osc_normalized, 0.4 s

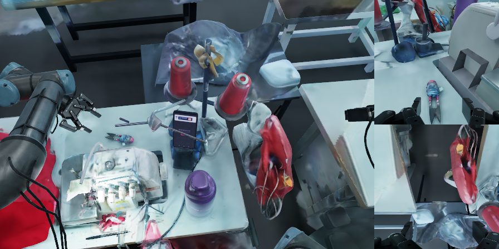R 376 -409 431, 48 1 -88, 0 100 1, 88. L 628 324 100, -39 -71 -58, -88 47 2, 64. Camera 84 55 1019, 47 -6 -88, -13 -99 0

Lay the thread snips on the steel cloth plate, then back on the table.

[0.000, 0.000, 0.000, 0.000, 0.000, 0.000, -1.00, 0.003, 0.000, 0.003, 0.000, 0.000, 0.000, -0.46]
